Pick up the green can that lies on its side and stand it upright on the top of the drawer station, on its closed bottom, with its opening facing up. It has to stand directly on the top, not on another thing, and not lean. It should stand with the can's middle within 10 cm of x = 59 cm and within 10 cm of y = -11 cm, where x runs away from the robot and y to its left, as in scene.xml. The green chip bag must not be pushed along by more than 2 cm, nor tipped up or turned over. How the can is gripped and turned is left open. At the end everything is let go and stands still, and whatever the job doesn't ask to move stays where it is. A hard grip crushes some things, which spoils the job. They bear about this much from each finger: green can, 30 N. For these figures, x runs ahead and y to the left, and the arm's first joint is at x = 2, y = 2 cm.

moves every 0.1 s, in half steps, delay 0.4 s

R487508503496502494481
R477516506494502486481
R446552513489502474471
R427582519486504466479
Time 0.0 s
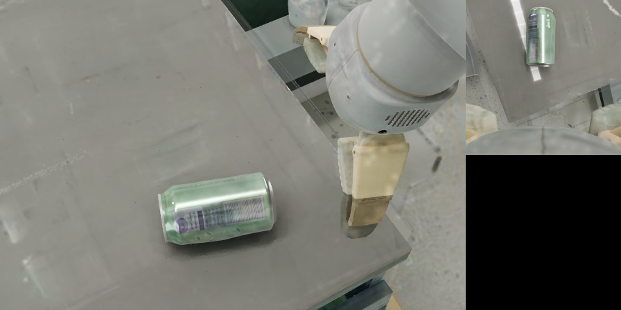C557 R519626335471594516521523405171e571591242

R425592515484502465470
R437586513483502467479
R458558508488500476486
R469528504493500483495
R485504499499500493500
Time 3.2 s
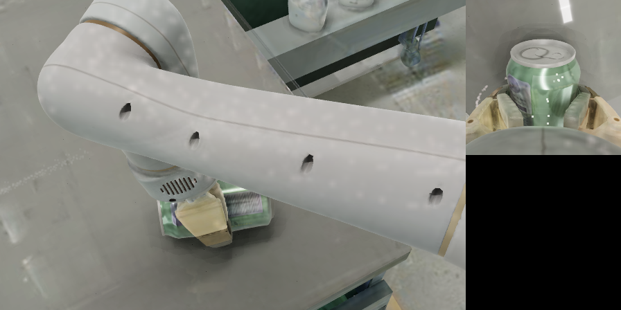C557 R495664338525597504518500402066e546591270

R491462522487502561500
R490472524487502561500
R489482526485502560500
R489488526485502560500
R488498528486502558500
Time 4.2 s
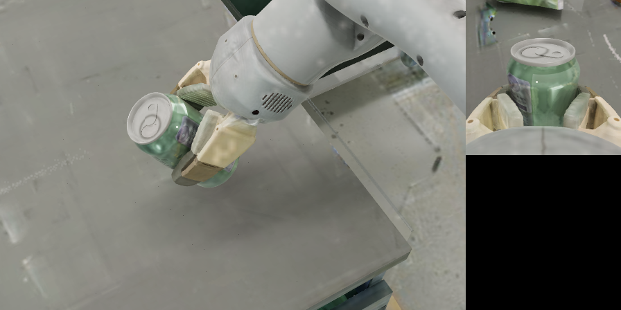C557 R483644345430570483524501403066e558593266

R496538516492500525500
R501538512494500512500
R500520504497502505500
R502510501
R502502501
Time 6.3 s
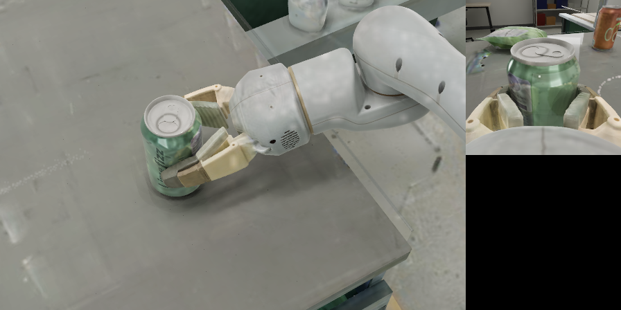C557 R479655352406525477524501403066e562604281

hold
R500502500500500500540
R500502500500500500540
R512496504500500500526
R522490505500500500507
R547474513
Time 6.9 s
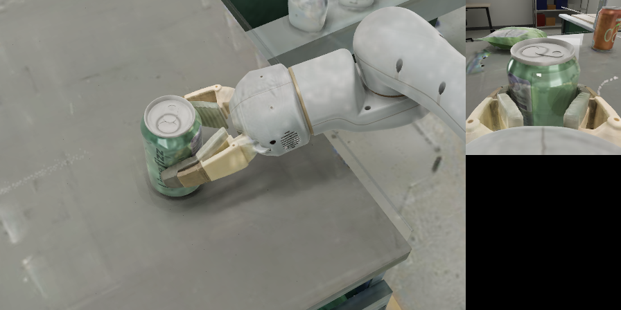C557 R479655352406525477524501403072e562604281

R567462519
R575456520
R571454519
R551466515
R533478510
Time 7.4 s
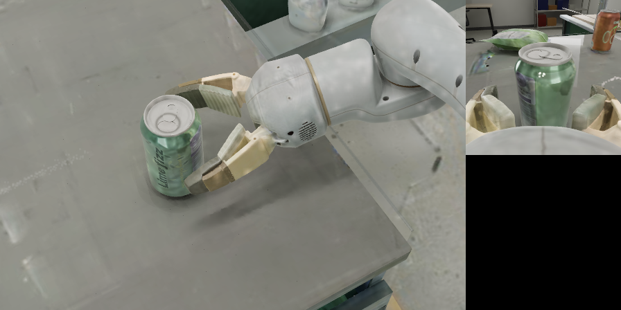C557 R483652352406525476525501403104e563604280

R515492506
R505498503
hold
hold
hold
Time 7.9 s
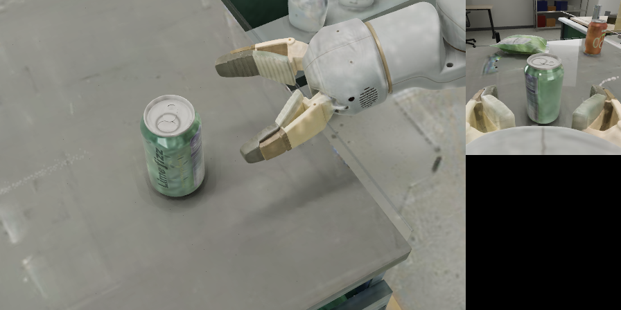C557 R498642356406525477524502403104e566605279

hold
hold
hold
hold
hold
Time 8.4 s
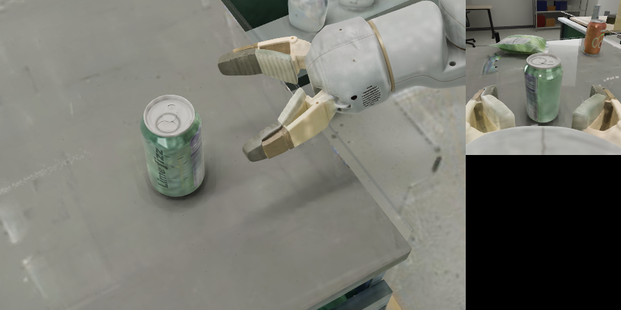C557 R498642357406525477524501403104e566605279

hold
hold
hold
hold
hold
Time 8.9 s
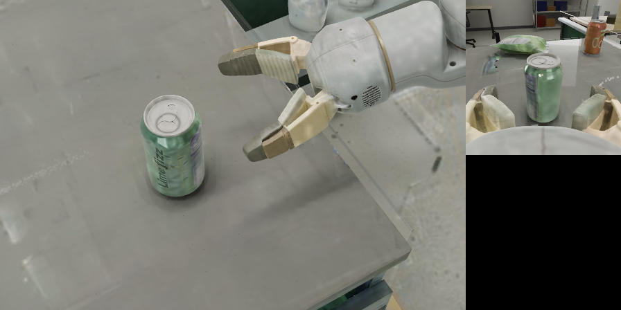C557 R498642356406525477524501403104e566605279

done
